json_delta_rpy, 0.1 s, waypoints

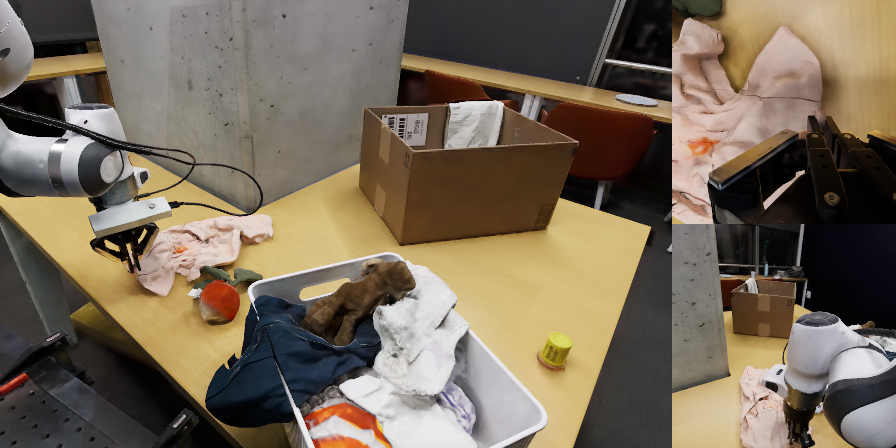R 574 302 46, 2 0 -100, -94 34 -2, 9. Camera 181 -426 609, 74 43 -52, 53 -84 5

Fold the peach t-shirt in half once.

{"arm": {"position": {"x": -9.7, "y": -4.1, "z": 17.1}, "rotation": {"roll": -0.1, "pitch": 1.4, "yaw": -0.7}, "grip": 0.00}}
